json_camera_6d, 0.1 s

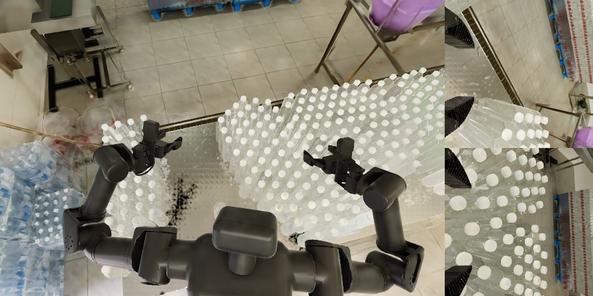R 401 4 1015, -20 -43 88, 97 -19 13, 105. L -223 -50 1040, 30 -37 88, 93 32 -19, 70. Camera 1196, 1 -46 -89
{"right": {"position": [0.401, 0.004, 1.015], "rotation": [-0.114, -0.883, -0.455, 0.973, -0.191, 0.127], "gripper": 0.105}, "left": {"position": [-0.223, -0.050, 1.040], "rotation": [0.208, -0.872, -0.444, 0.930, 0.317, -0.188], "gripper": 0.070}}

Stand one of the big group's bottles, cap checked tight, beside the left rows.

{"right": {"position": [0.367, -0.005, 1.022], "rotation": [-0.165, -0.866, -0.471, 0.950, -0.268, 0.159], "gripper": 0.105}, "left": {"position": [-0.201, -0.058, 1.050], "rotation": [0.214, -0.878, -0.427, 0.930, 0.317, -0.186], "gripper": 0.050}}
